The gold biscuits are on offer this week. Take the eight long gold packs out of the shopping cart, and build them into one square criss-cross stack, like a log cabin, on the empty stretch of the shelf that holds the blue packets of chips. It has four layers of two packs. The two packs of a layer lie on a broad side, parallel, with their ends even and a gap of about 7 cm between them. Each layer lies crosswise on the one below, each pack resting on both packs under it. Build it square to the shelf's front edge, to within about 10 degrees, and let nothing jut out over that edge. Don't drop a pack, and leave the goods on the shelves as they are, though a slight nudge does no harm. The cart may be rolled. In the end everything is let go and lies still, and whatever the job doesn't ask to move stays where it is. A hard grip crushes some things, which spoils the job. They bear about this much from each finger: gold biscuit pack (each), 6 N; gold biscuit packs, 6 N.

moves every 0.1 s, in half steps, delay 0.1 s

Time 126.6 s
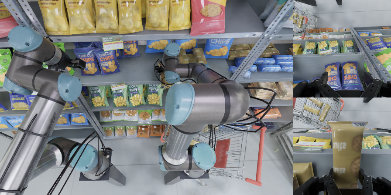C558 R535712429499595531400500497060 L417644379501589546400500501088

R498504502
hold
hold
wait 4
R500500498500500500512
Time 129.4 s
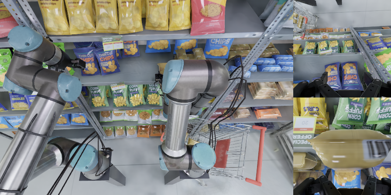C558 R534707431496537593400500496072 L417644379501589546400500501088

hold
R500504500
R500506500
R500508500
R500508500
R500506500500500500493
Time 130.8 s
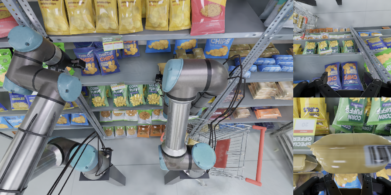C558 R535708431497537593400500496059 L417644379501589546400500501088

R500500500500500500509
R500498500500500500509
R500498500500500500509
R500498500500500500509
R500498500500500500506
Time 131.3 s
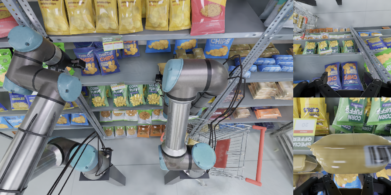C558 R535708431497538593400500496068 L417644379501589546400500501088

hold
hold
hold
R500500500500500500513
R500502500500500500512
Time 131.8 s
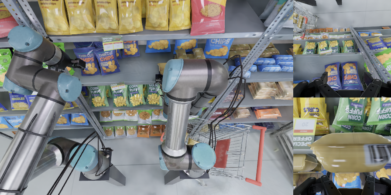C558 R535708431497538593400500496068 L417644379501589546400500501088

R500500500500500500512
R500500500500500500512
R500500500500500500507
hold
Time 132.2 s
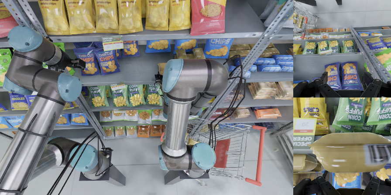C558 R535708431497538593400500496080 L417644379501589546400500501088

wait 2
R500500500500500500495
R500500500500500500495
R500500500500500500488
R500502500500500500488
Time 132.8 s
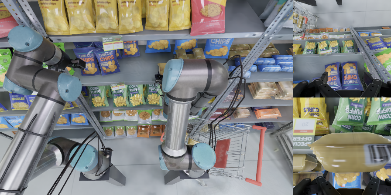C558 R535708431497538593400500496078 L417644379501589546400500501088

R500502500500500500490
R500502500500500500493
hold
hold
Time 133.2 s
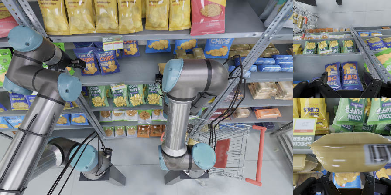C558 R535708431497538593400500496068 L417644379501589546400500501088

hold
hold
R500502500
R500506500
R500506500
R500504500
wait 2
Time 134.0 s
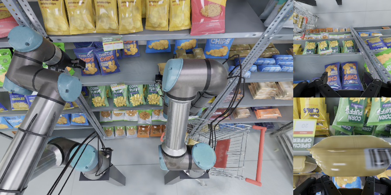C558 R535709431497538593400500496068 L417644379501589546400500501088

hold
R500504500
R500506500
R500506500
R500504500
hold
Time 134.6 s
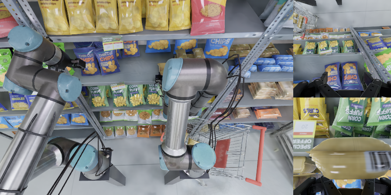C558 R535709430497538593400500496068 L417644379501589546400500501088

hold
hold
R500502500
hold
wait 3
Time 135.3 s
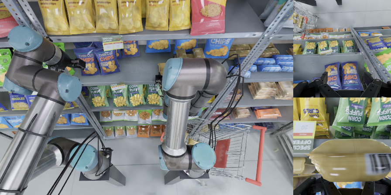C558 R535710430497538593400500496068 L417644379501589546400500501088

hold
R500496500500500500512
R500492500500500500512
R500488500500500500512
R500484500500500500512
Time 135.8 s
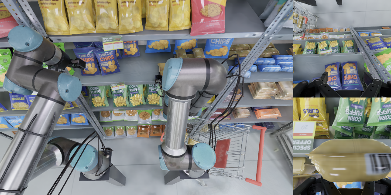C558 R535710430497538593400500496073 L417644379501589546400500501088

R500484500500500500507
R500488500
R500492500
R500494500
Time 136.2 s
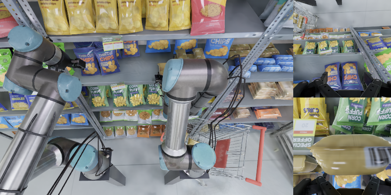C558 R535708431497538592400500496080 L417644379501589546400500501088

R500496500
hold
hold
R500500500500500500494
